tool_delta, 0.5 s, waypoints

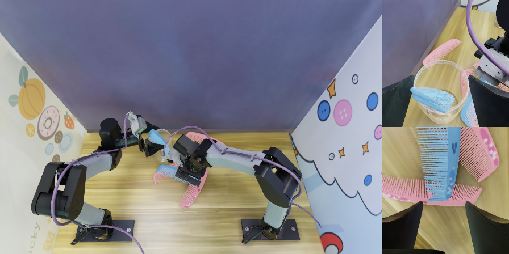R 33 904 345, -22 97 9, 36 0 93, 67. L -114 788 465, 94 9 34, 34 -1 -94, 85. Camera 951, 1 84 55, 100 -1 0

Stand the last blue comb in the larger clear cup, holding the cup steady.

R501499506500501502501 L499498499501500500488
